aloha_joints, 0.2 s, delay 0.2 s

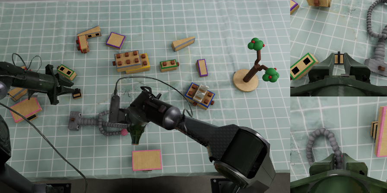R joints 53 107 -74 6 54 -37, 220 21 61, 2 16 -99, -100 8 -1, 15. L joints 14 109 -68 -47 65 -65, 367 244 71, 16 -63 -76, -97 -24 0, 20. Camera 3 -12 856, 38 -1 -93, -3 -100 0
[0.242, 1.899, -1.186, -0.819, 1.127, -1.126, 0.20, 0.925, 1.859, -1.293, 0.110, 0.937, -0.639, 0.15]

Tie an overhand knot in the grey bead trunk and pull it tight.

[0.242, 1.899, -1.186, -0.819, 1.127, -1.126, 0.19, 1.006, 1.867, -1.270, 0.156, 0.930, -0.893, 0.00]
